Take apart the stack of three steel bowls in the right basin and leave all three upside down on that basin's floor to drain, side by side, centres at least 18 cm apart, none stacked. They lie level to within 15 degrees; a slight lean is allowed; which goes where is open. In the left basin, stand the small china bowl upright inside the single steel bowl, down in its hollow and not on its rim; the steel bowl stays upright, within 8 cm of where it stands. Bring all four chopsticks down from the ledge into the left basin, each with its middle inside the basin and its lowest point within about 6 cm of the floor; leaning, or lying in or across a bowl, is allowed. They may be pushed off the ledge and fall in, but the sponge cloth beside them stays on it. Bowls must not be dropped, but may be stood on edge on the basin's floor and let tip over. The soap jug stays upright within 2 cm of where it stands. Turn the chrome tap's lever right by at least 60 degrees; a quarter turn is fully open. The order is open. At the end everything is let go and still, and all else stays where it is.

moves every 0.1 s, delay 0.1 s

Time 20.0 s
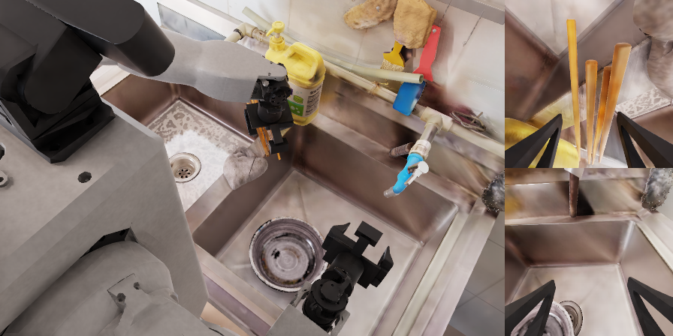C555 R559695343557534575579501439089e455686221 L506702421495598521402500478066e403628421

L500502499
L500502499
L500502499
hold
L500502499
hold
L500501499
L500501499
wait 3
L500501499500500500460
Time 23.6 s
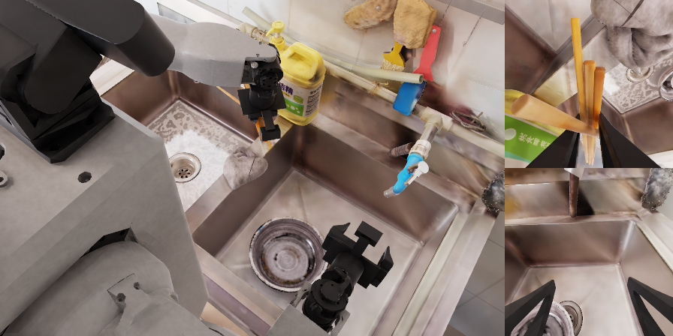C555 R559695343557534575579501439089e455686221 L502689420496598520402500480021e397623423

L473500504
L474502503
L470502499e471492499
L462502499
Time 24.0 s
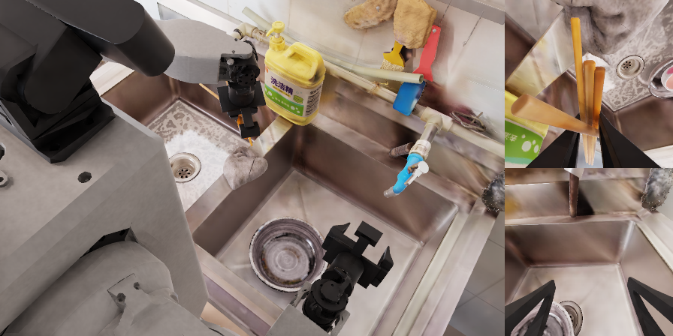C555 R559695343557534575579501439089e455686221 L488688421496598520402500480021e384621423

L471501503
L476499503
L473502499
L464504497
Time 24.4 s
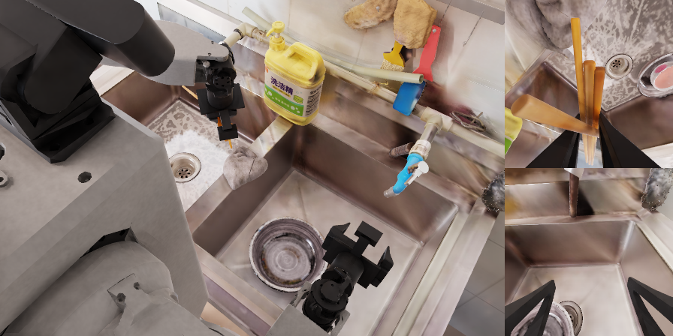C555 R559695343557534575579501439089e455686221 L476689421495598520402500479021e373618422

L473505501
L473509499
L472510496
L464512494
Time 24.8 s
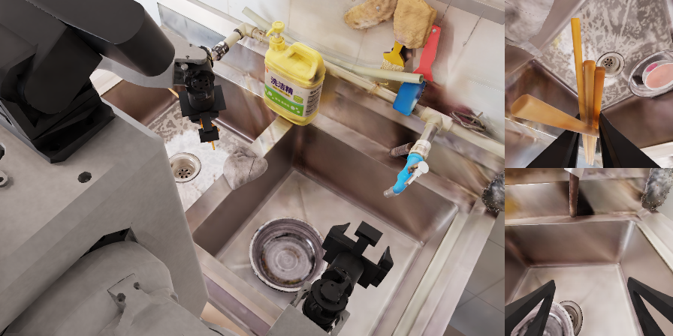C555 R559695343557534575579501439089e455686221 L466691420496598520402501479021e362617419

L472510498e475504488
L481517499e483510489
L485528497
L479536495
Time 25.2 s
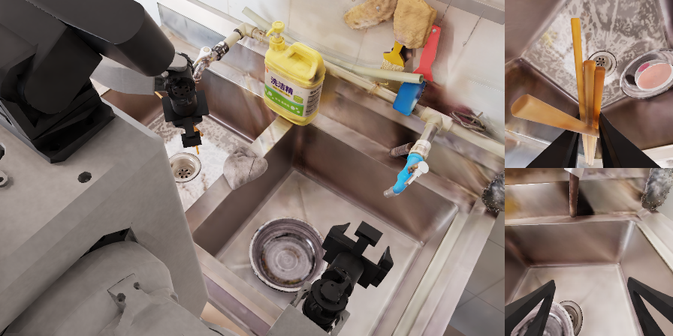C555 R559695343557534575579501439089e455686221 L457696420497598521402501479021e353618415

L483539497
L493537502
L499537502e504522494
L501524499e503518494
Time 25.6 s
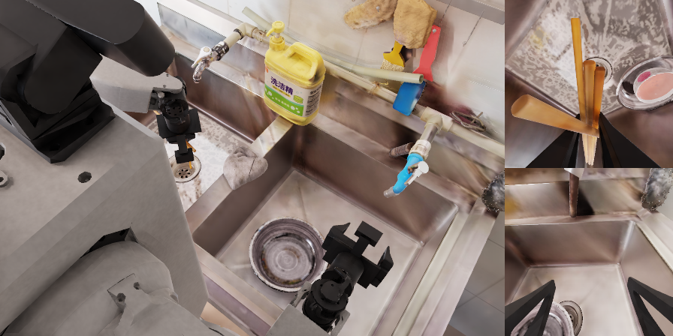C555 R559695343557534575579501439089e455686221 L451710420495598521402500478021e351622413

L499530497
L498537498
L500540500
L500526499
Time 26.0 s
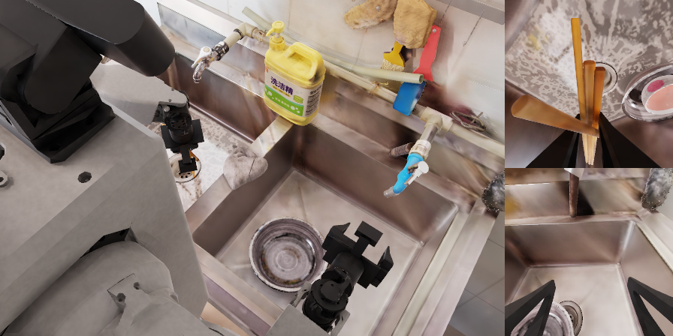C555 R559695343557534575579501439089e455686221 L452722420496598521402500478021e353628411

L500525499
L501531500e505519493
L500538503e507523491
L497530495
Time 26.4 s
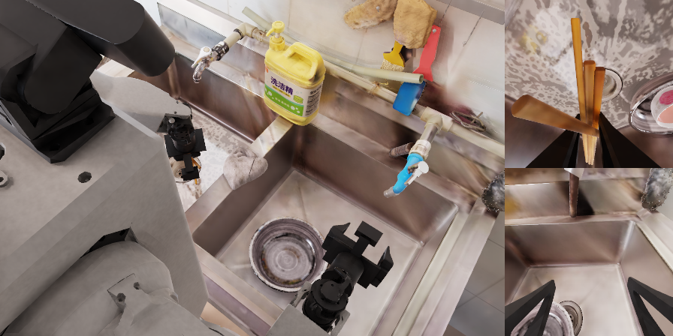C555 R559695343557534575579501439089e455686221 L452732422496598522402501479021e356633410

L497528493
L500526498
L501525503
L501521500
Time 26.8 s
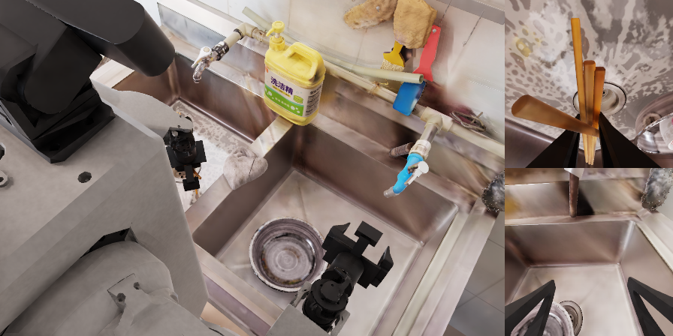C555 R559695343557534575579501439089e455686221 L451743421495598520402500478021e358639408

L500516497
L500513497
L500511500
L500510500
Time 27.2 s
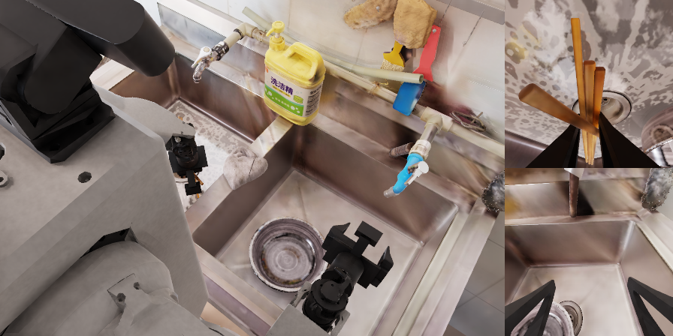C555 R559695343557534575579501439089e455686221 L451749421495598520402500479021e360642407

L500510499e501508495
L500510498e501509495
L500510497
L500510498
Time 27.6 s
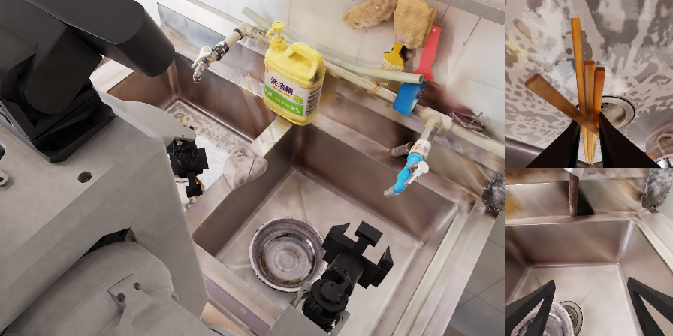C555 R559695343557534575579501439089e455686221 L451752421495598520402500479021e360644406

L501506500
L500503499500501500529
L500501499500501500529
L500501499500501500525
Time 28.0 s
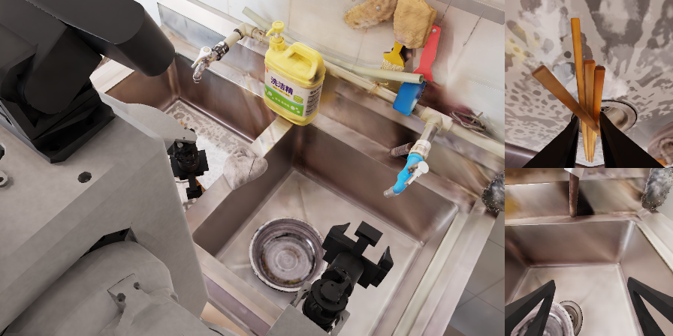C555 R559695343557534575579501439089e455686221 L451754421495598520402500479034e361645406

L499501499500500500506
hold
hold
hold
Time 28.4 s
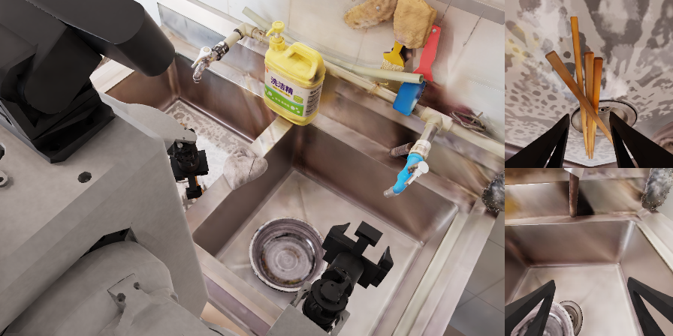C555 R559695343557534575579501439089e455686221 L451754421495598520402499479048e361645406

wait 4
L497478499
L494455499
L491441501
L493437510502498497500
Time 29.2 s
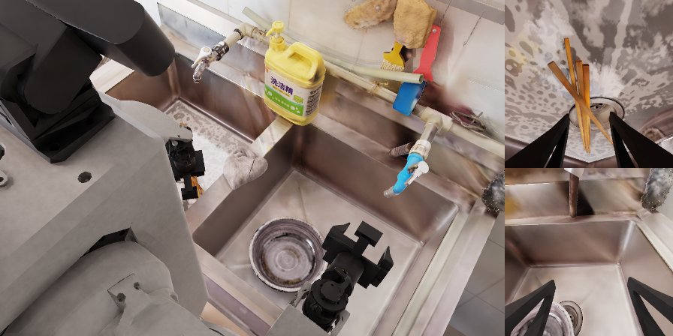C555 R559695343557534575579501439089e455686221 L450748416494598518402498481048e358642406

L492439509501495494500
L489442504499492492500
L486443505499490489492
L486443506499489487492e458466486
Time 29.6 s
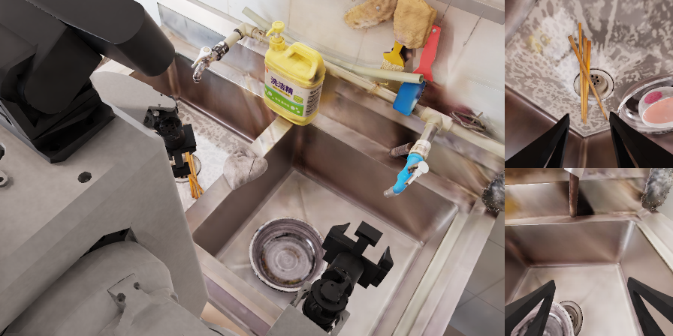C555 R559695343557534575579501439089e455686221 L447722418503598517404507473047e345628406

L484442507498488487490e458464484
L482445505498488487495
L482451502497488488491
L489447507498487487494
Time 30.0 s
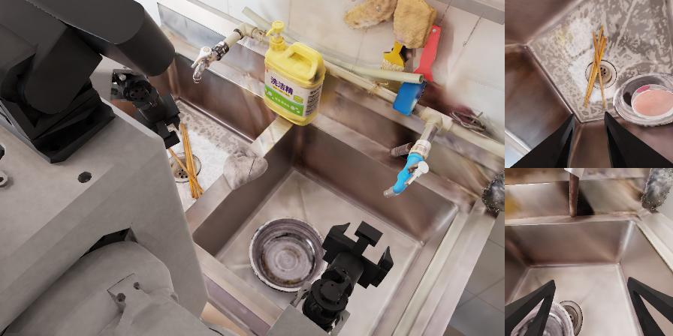C555 R559695343557534575579501439089e455686221 L444701420518597516412523460036e331616402

L497446515499487486490
L501449517499488486493
L505452518498488487488
L509454519498488487492
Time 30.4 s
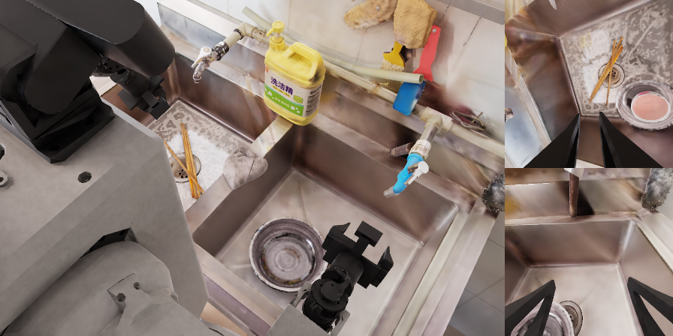C555 R559695343557534575579501439089e455686221 L443680424536592516429538441021e320601395

L514455521499488486489
L515455521499488486493
L515456521499488486488
L515455522499488485493
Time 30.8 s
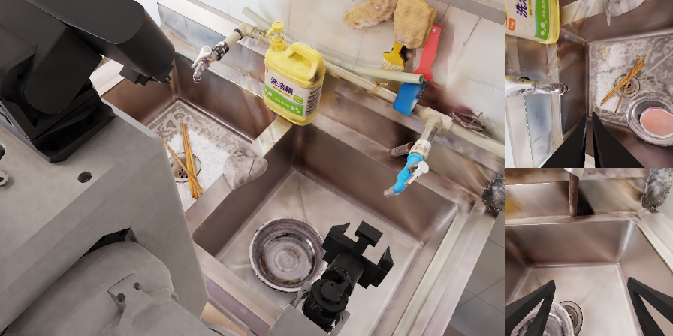C555 R559695343557534575579501439089e455686221 L448665430549585519446547430007e318596393

L509473514499493491500
L501489507501498498500
L499498502
hold
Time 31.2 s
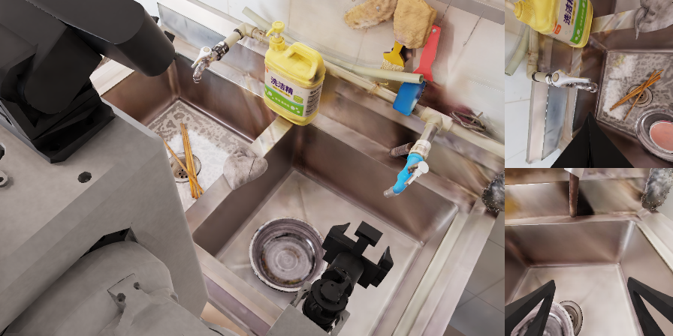C555 R559695343557534575579501439089e455686221 L452653435558578525461553425000e318595393

hold
L511504504
L523508508
L530509504
L528508498
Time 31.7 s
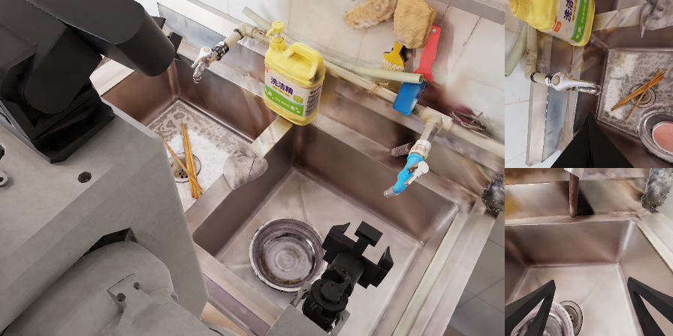C555 R559695343557534575579501439089e455686221 L455655438557578526460553425000e320597396

L522505493
L518504491
L518503491
L519503491
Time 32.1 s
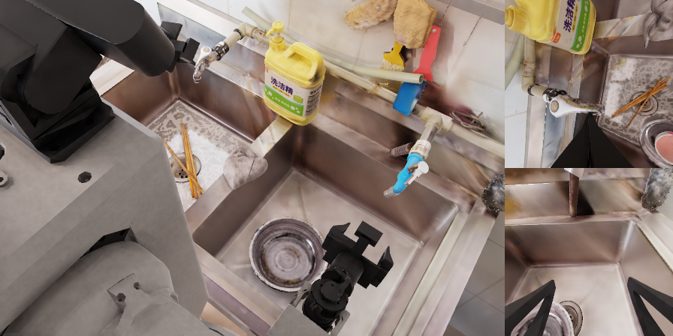C555 R559695343557534575579501439089e455686221 L464658436556579525461553425000e327605401

L521502493
L521502495
L521500499
L518500501
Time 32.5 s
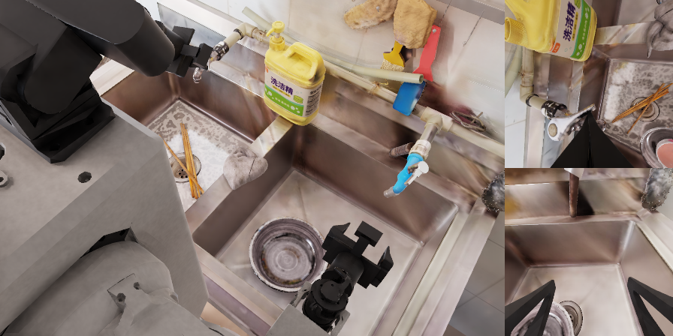C555 R559695343557534575579501439089e455686221 L471660434556579526461553425000e333609405

L515498502
L509498501
L508497502
L508497503
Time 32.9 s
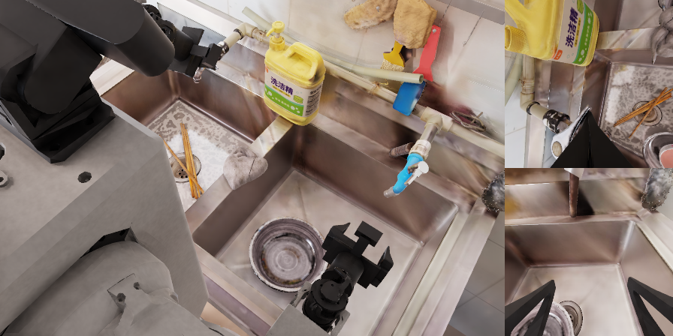C555 R559695343557534575579501439089e455686221 L475660435556579525460552424000e337612407

L509497504
L509497505
L508497505
L506497503
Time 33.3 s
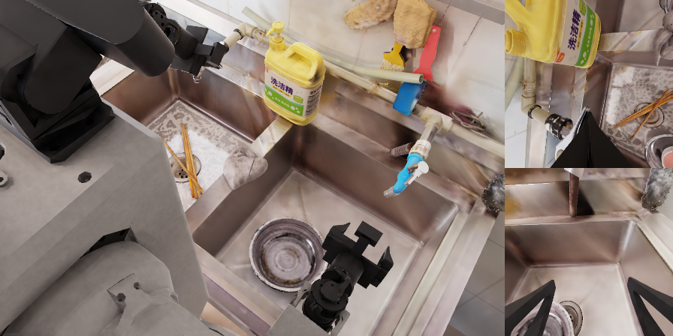C555 R559695343557534575579501439089e455686221 L477660436556579524460552424000e339614408

L504497501
L503497501
L502497501
L502497501
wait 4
L488487488500500500514
L475474476500500500508
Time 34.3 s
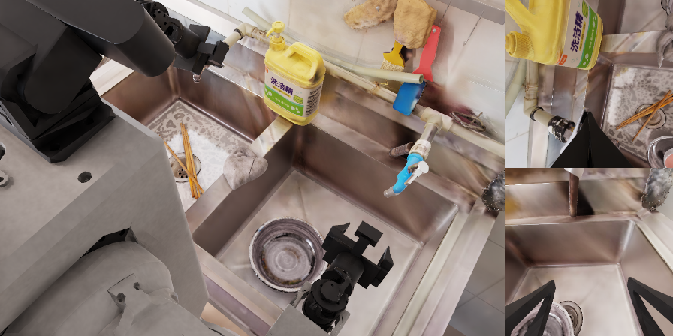C555 R559695343557534575579501439089e455686221 L478660436557579525460552425000e340614409

L473476476500499500538
L479489486500498501532
L486498489499499502520
L490499487
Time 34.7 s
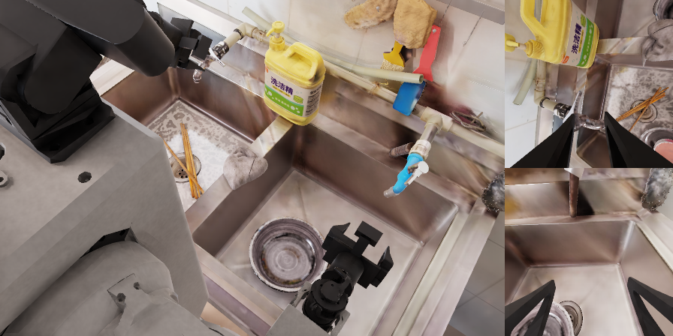C555 R559695343557534575579501439089e455686221 L471651429558577526461554425037e331607404

L491499490
L491499493
L492500494
L493500494
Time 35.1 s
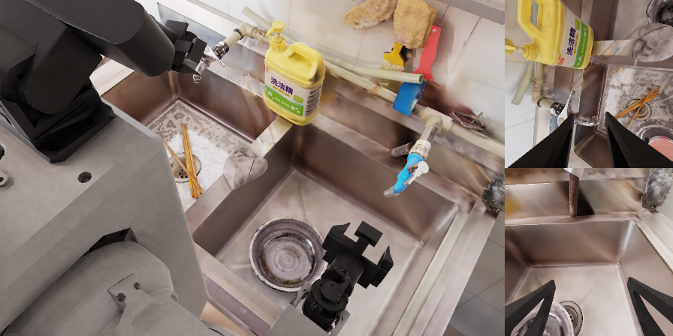C555 R559695343557534575579501439089e455686221 L469649425558578525460554425038e329605403

L492501493
L493500494
L495501496
L497502498
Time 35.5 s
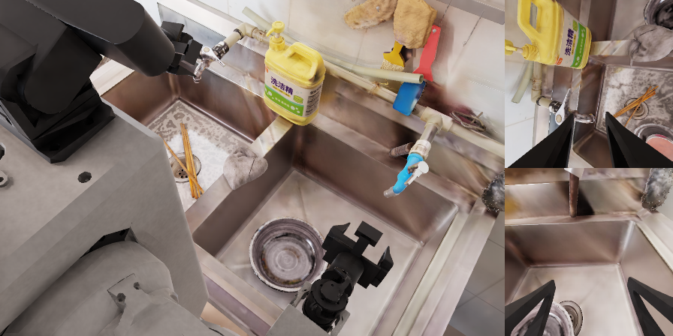C555 R559695343557534575579501439089e455686221 L467648423558578525460554425038e327603402

L497503499
L497503499
L497503499
L497503499
L498502499
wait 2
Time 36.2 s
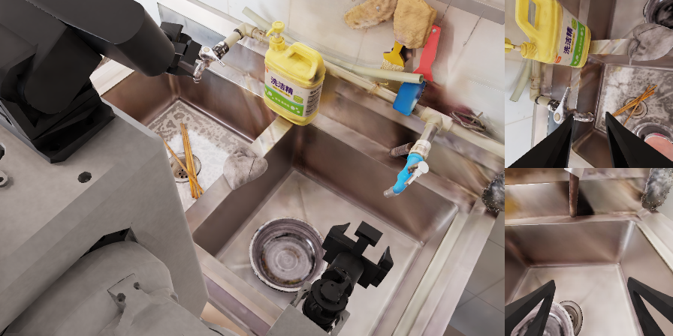C555 R559695343557534575579501439089e455686221 L466649423557578525460553425038e327603401

hold
R493497487497496504494
R486495474494493508494
R487494468493493507500
R486495467493492507493
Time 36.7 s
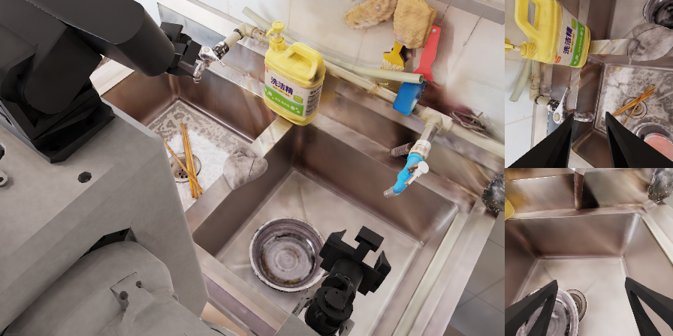C555 R555694337549542576583504444083e456684216 L466649423557578525460553425038e327603401

R483495468493491509493
R485495469493492507500
R485495470493492507492
R484495470493492508492
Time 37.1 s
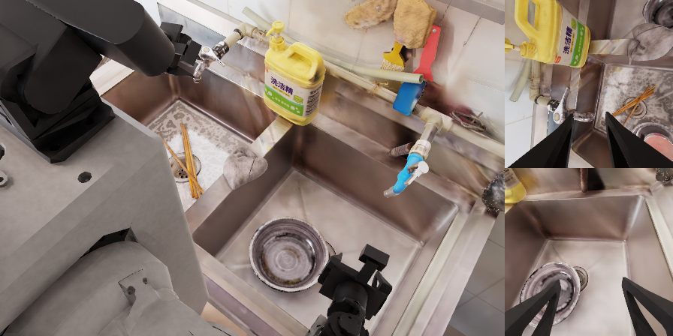C555 R549692325535554577588510453074e459678203 L466649423557578525460553425038e327603401

R486495471493493507500e516479465
R490497482495495504500e514485474
R492499485496495503493
R493498485497496503493
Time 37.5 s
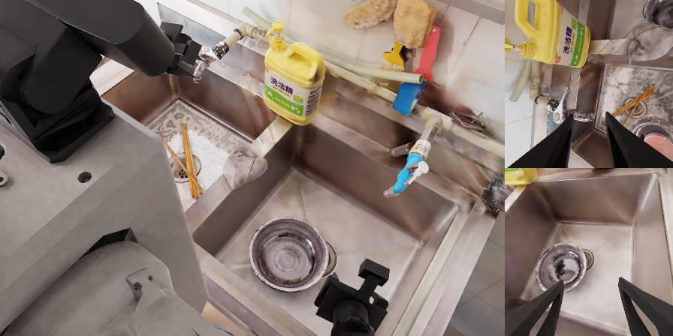C555 R544690316523562575591514461066e464671191 L466649423557578525460553425038e327603401

R493497485497497504500
R492499488497497504500
R495499491497497502500e512489485
R496499492498497502500e512489485
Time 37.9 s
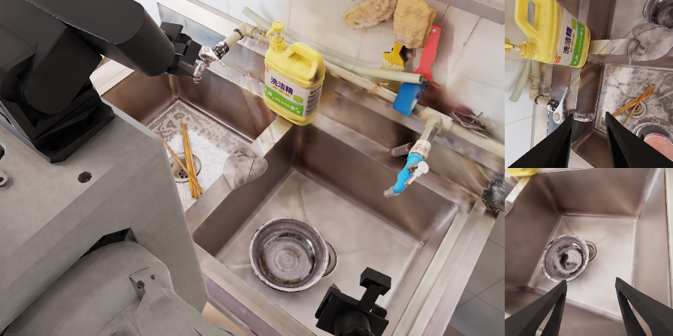C555 R542689311517566574591518464060e465668187 L466649423557578525460553425038e327603401

R497499491498498501500
R497499492498498501500
R495499493498498502500
R497499494498499502500
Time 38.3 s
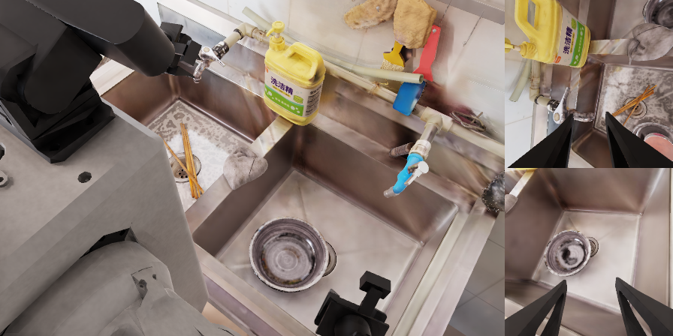C555 R540689308513568573592519466060e468665183 L466649423557578525460553425038e327603401

R499499496e508493492
Re507494493
hold
hold
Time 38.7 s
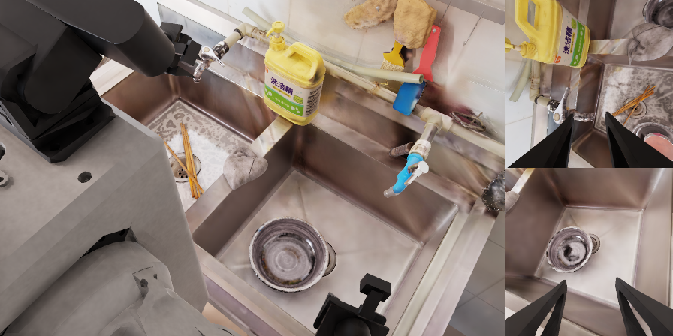C555 R540689307511569572592520466060e470663180 L466649423557578525460553425038e327603401

hold
hold
Re511492491
Re522485484
Re529480480
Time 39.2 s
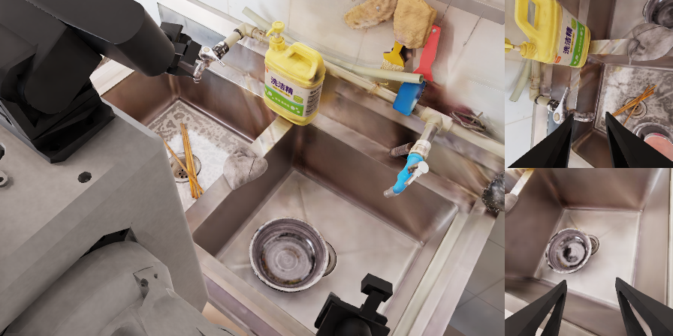C555 R540689307512568572592520465060e471662180 L466649423557578525460553425038e327603401

Re530480481
Re531478481
Re535475481
Re537473481
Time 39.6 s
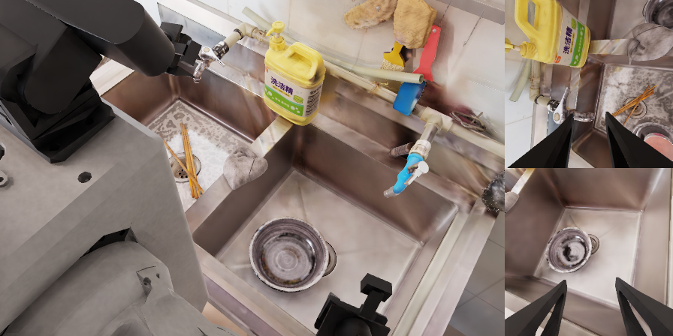C555 R540688307512569572592519466060e481655173 L466649423557578525460553425038e327603401

Re539472482
Re539471484
Re540470486
Re540470488
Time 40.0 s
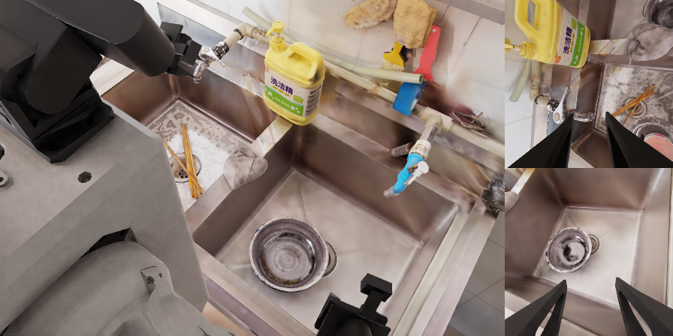C555 R540688307512569572592519467060e492647167 L466649423557578525460553425038e327603401

Re535473491
hold
hold
hold
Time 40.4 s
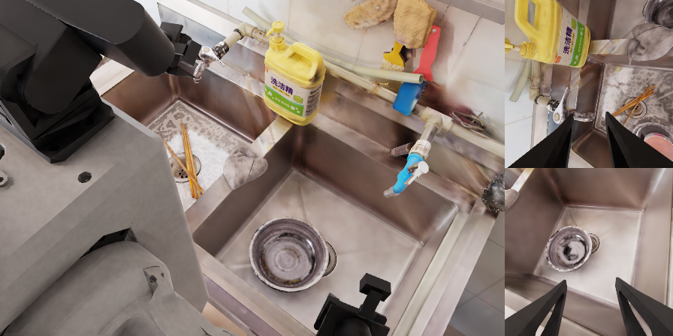C555 R540689306511569571593519467060e500641165 L466649423557578525460553425038e327603401

hold
hold
hold
hold
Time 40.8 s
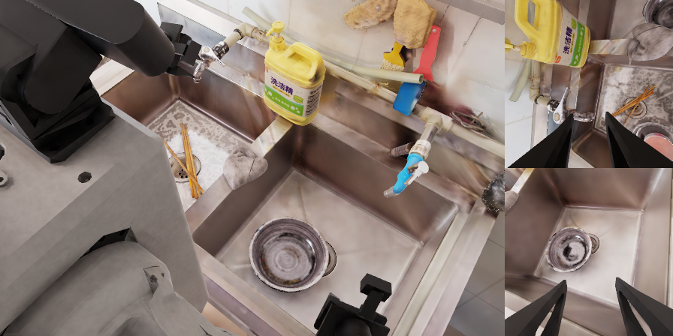C555 R540689306512569572592519466060e503640165 L466649423557578525460553425038e327603401

R502502514497493498500
R504504527493486496500
R508503538492481494500
R512502542492480492500e588499541
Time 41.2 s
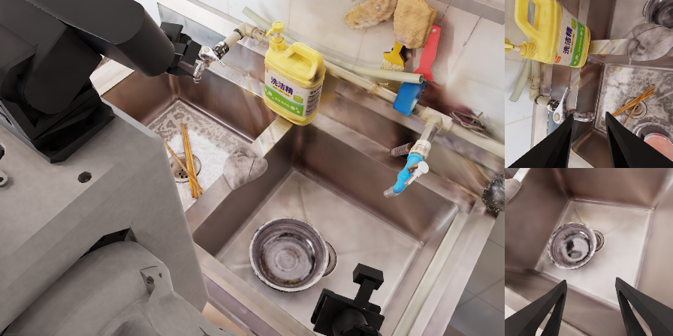C555 R539690311505572569595517475060e512641168 L466649423557578525460553425038e327603401

R507508544492479491500e592492548
R506511547492478490500e595488555
R508509540494481490500e584483550
R507513544494479488500e579488556
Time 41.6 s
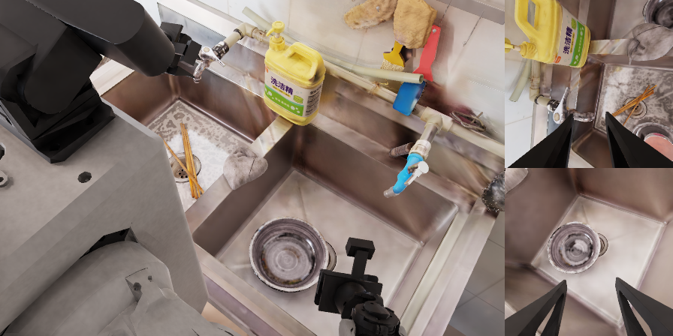C555 R538692321498576565599511490060e532642178 L466649423557578525460553425038e327603401

R506518549494477487500e572497562
R506519548495478486500e564501561
R505523554495476484500e559509568
R503527560495473483500e556515575
